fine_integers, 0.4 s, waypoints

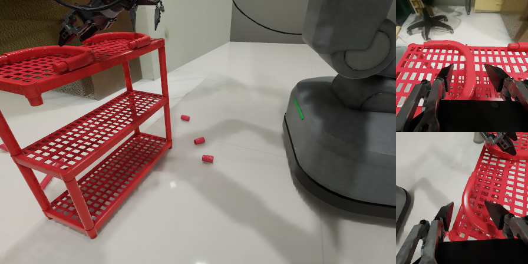R 532 101 468, -12 66 -74, 98 18 0, 60. L 631 284 460, 82 -12 -55, -15 -99 0, 59. Camera 255 755 554, 16 -83 -54, -98 -18 0
53208,10141,46804,-16027,-19286,-6136,6004,63148,28389,45998,26995,-2038,14505,5888

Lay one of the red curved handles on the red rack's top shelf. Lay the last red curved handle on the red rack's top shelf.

53530,8415,50533,-16165,-19178,-6204,5974,61121,28373,50081,26875,-2124,14553,5968
